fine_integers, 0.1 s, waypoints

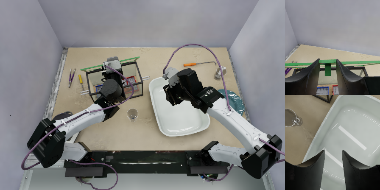R 255 -111 208, 53 47 -71, 66 -76 -1, 33. L 370 162 312, 96 25 14, 25 -97 -1, 30. Camera -150 22 976, 47 0 -88, -1 -100 0
25512,-11127,20817,-25086,-9332,-10323,3293,36978,16157,31232,-19269,-2407,-22143,3001

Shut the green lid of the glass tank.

25499,-11124,20885,-25117,-9401,-10354,3371,33620,16288,26771,-19638,-2523,-20891,2481
